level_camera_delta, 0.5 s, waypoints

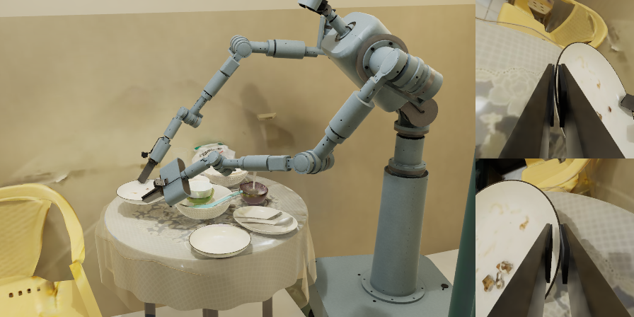R -377 796 1946, -51 79 -33, -20 26 94, 8. L -328 794 1752, -81 57 16, -23 -55 80, 3. Camera 882, 0 34 94, 100 0 0

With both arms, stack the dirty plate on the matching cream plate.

R500491491500499501495 L503490492500501501497
